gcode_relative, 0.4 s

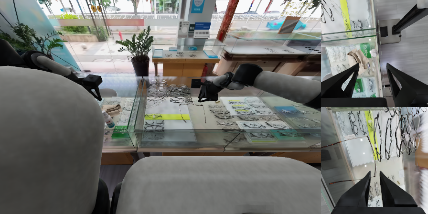R 493 -159 66, 29 29 -91, 95 -20 24, 22. L 365 336 147, -3 -34 -94, -99 10 -1, 70. Base. Camera 62 61 439, 70 0 -71, 0 -100 0

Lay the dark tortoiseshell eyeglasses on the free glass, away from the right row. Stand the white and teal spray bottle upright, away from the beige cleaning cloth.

T1 G91 G1 X2.1 Y-0.9 Z1.3 A0.0 B-0.3 C-0.1 S21.9
T2 G91 G1 X-1.6 Y1.4 Z-10.0 A-0.4 B-0.1 C0.7 S69.6
